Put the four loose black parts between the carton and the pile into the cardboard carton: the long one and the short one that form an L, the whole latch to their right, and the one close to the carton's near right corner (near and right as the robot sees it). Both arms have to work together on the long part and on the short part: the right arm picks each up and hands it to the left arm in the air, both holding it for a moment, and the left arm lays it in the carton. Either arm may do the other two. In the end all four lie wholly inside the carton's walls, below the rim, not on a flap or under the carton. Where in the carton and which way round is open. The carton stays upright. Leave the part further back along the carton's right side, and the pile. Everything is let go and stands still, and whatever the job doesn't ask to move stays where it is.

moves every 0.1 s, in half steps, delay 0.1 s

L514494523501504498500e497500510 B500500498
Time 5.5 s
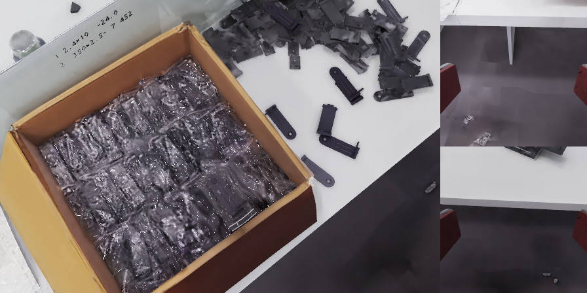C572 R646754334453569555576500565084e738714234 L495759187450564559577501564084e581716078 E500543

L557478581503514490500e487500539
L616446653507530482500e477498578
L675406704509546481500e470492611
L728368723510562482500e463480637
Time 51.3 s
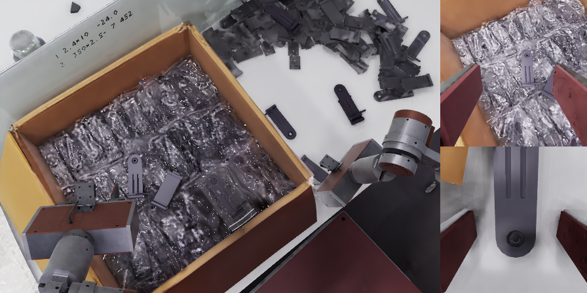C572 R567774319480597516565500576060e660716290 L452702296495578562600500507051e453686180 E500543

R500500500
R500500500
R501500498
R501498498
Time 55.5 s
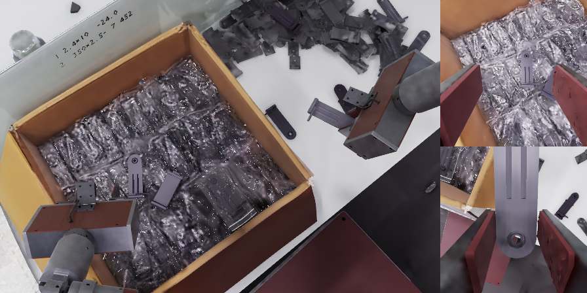C572 R560692323478597513551500586030e614691318 L452702296495578562600500507051e452686180 E500543

hold
hold
R494500500e499498502
R478504505497498500490e494496498
R454510511e490494494
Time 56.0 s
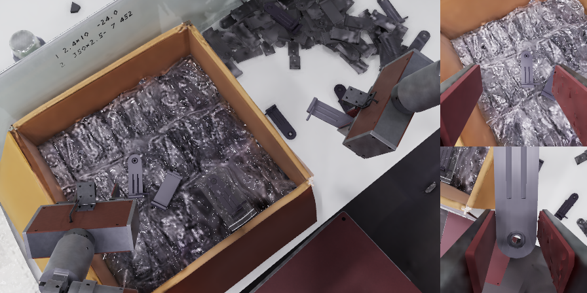C572 R559693324478597513551500586030e614690318 L452702296495578562600500507051e452686180 E500543

R431518512496500502490e484492491
R416526515495498503490e481490489
R405534516495498503490e476488485
R395546518495498503490e473486482
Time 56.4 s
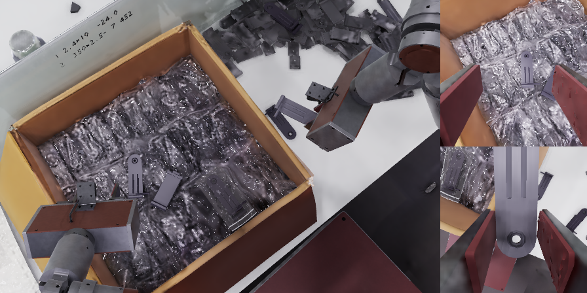C572 R543698327476597509550504587030e610688316 L452702296495578562600500507051e452686180 E500543

R395556515e472484481
R395566513499498502490e472484481
R400576509500496500490e471482478
R410586507501496498490e473482477
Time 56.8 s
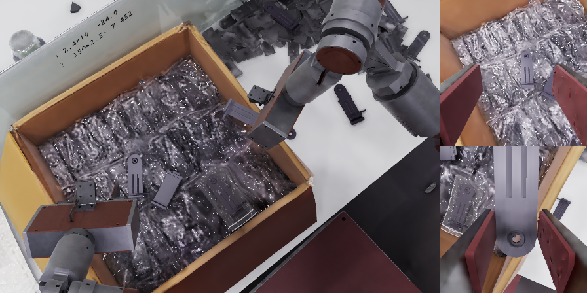C572 R520711331475597507548506587030e604685312 L452702296495578562600500507051e452686180 E500543

R421590503503496500490e474484478
R432592500503494500490e476484479
R443586496504494498490e477482481
R457582492504496498490e479484482
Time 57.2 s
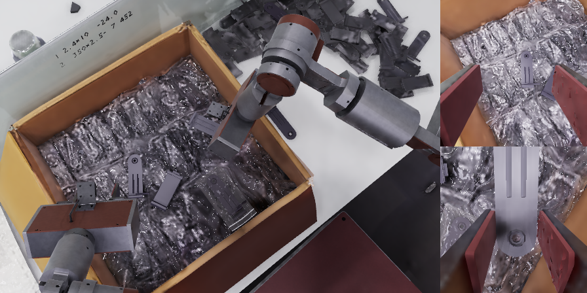C572 R504731332475597508545504589030e599681308 L452702296495578562600500507051e452686180 E500543

R468570491506494500490e483488483
R478560492504494498490e486490485
R485542493e488490490
R493524496501498498490e494494495
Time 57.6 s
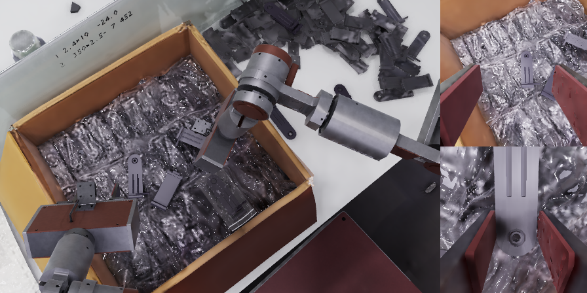C572 R498745330476597510542501591030e595679304 L452702296495578562600500507051e452686180 E500543

R498510499e497498500
hold
hold
hold
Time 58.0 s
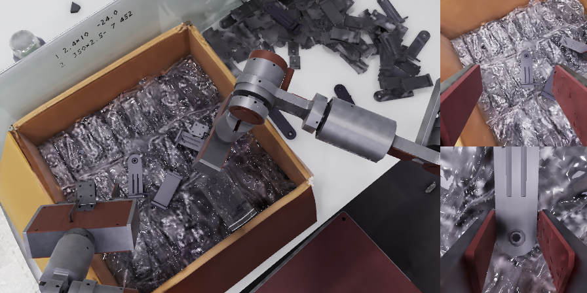C572 R497747330477597510541500591030e595678304 L452702296495578562600500507051e452686180 E500543

hold
R500500500500500500523
R500500500500500500523
R500500500500500500515
hold
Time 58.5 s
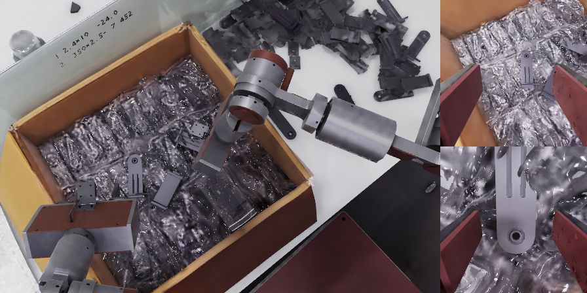C572 R497747330477597510541500591052e594678304 L452702296495578562600500507051e452686180 E500543

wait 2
R500476500
R500452500
R503420503502502501500
R509398505500504500500
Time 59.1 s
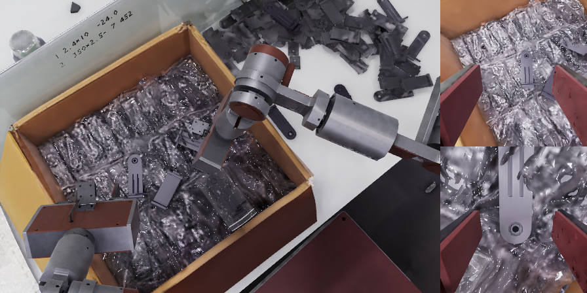C572 R498740329477597511541500591052e594677305 L452702296495578562600500507051e452686180 E500543

R534404519500514500508
R559416529502524501508
R575428535500530500500e531522537
R581436540500534500500e532518543
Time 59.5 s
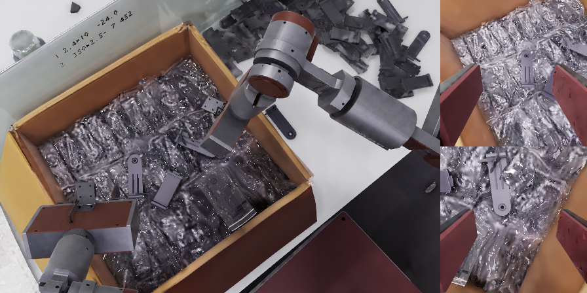C572 R506720333478597513553500585059e596678308 L452702296495578562600500507051e452686180 E500543

R584440543500532500500
R583440542500532500500
R572448536501528498500
R561454531500524500500
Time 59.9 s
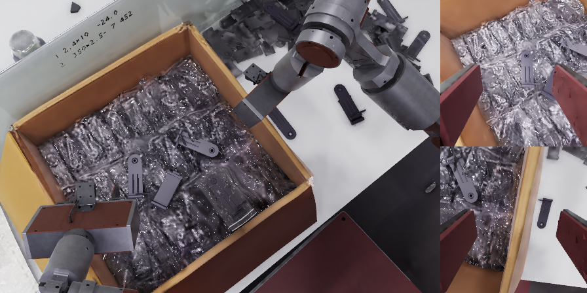C572 R524707341482597518572500570059e601681315 L452702296495578562600500507051e452686180 E500543

R533474517500512500500
R509494505
hold
hold
